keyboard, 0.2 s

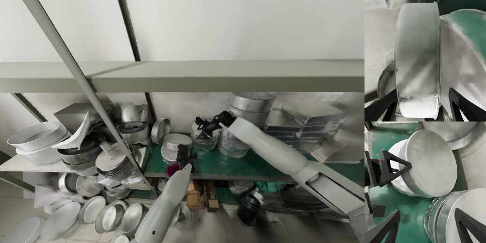R 104 474 505, -61 74 27, 18 -20 96, 72. L -21 614 485, -19 40 90, -16 89 -42, 68. Base. Camera 730, -1 60 80, 100 1 0

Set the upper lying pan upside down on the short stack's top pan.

L> r3 w1 x17
